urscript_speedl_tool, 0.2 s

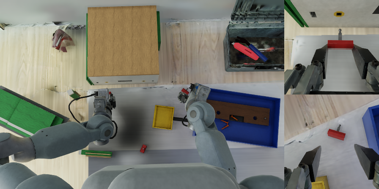R 203 1264 227, -1 92 39, 94 14 -30, 53. L -160 1268 232, -3 82 57, 100 0 5, 36. Camera 1330, 0 98 18, 100 0 0

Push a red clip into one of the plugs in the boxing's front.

speedl(in_tool([0.024, -0.009, 0.038, -0.42, -0.10, 0.48]), a=5) # right
rq_move(120) # right
speedl(in_tool([0.002, 0.000, -0.002, 0.00, 0.00, 0.00]), a=5) # left
rq_move(255) # left
